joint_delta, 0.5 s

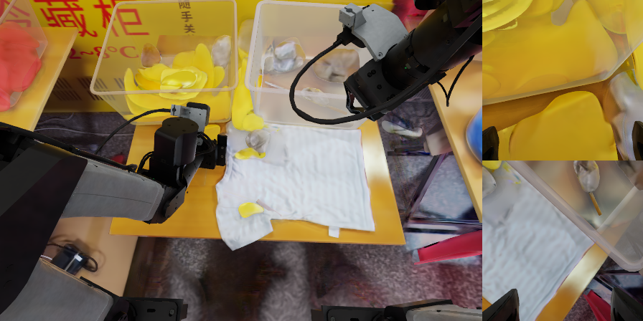R joints 10 89 90 -71 0 -28, 337 -172 220, 34 6 -94, 59 -79 17, 64. L joints -21 100 26 41 -11 -8, 376 121 28, 84 -11 -54, -13 -99 1, 90. Camera 48 9 551, 45 3 -89, 4 -100 -2

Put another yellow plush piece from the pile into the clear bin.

R500500500500500500501 L512527505501515506501
